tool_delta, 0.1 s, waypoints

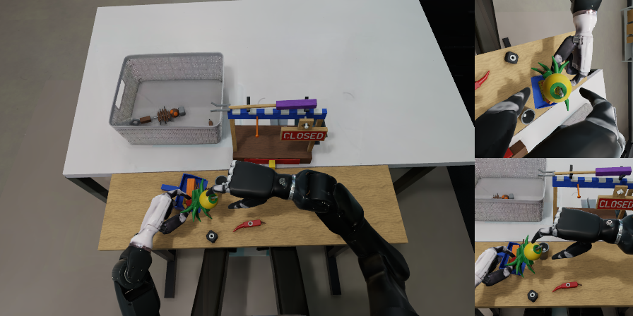R -67 658 227, -69 71 -10, -71 -66 23, 58, tips 2 79 170, 2 152 186, -10 96 122, -27 101 119, -48 106 117. L -157 768 259, 79 49 36, -21 -33 92, 15, tips -4 107 162, -3 144 171, 7 109 114, 24 112 115, 42 111 114. Camera 862, -4 89 45, 100 4 0

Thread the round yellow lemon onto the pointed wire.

R507501502502491483499t500501500i500499500r500500500 L498501501500500501485t500499500i500499500
